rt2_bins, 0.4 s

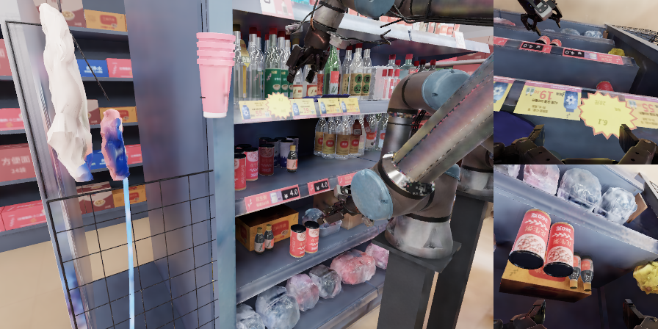R 340 239 225, 76 30 -58, -36 93 1, 88. L 377 362 723, 49 0 -87, -1 100 -1, 88. Camera -201 1040 702, 75 -60 -27, -63 -78 -1

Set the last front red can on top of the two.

0 132 175 168 124 138 124 0 128 128 128 128 128 128 0
